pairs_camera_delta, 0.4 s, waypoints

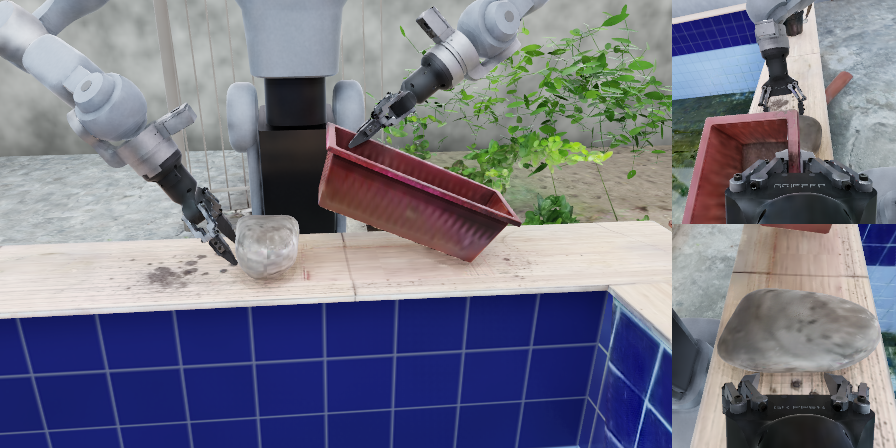R -167 44 941, 55 74 38, 13 38 -92, 78. L 28 -137 944, -77 64 1, -16 -20 97, 14. Camera 420, -1 -92 -38

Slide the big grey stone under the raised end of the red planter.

R: position x=+57 y=-12 z=+6 rotation rx=+0.2 ry=-0.1 rz=-1.6 grip=-1 | L: position x=+24 y=+3 z=+2 rotation rx=+0.6 ry=-0.5 rz=-0.7 grip=-14
